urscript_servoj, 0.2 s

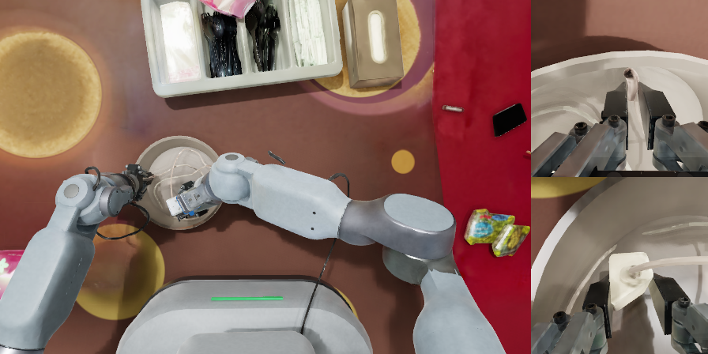R joints -26 81 -64 63 5 -10 -39, 230 189 31, -25 54 -81, 90 44 1, 29. L joints 74 -59 -15 -90 -125 -8 -59, 315 270 26, 16 -11 -98, 98 -5 17, 10. Camera 297 -7 926, 2 -5 -100, 0 -100 5
servoj([-0.4504, 1.4214, -1.1198, 1.1001, 0.0938, -0.1792, -0.6800]) # right
rq_move(183) # right
servoj([1.2978, -1.0369, -0.2607, -1.5755, -2.1834, -0.1403, -1.0337]) # left
rq_move(230) # left

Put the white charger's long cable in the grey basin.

servoj([-0.4671, 1.4140, -1.0922, 1.0321, 0.1239, -0.0629, -0.6876]) # right
rq_move(255) # right
servoj([1.2844, -1.0521, -0.2812, -1.5484, -2.2082, -0.1569, -1.0462]) # left
rq_move(255) # left
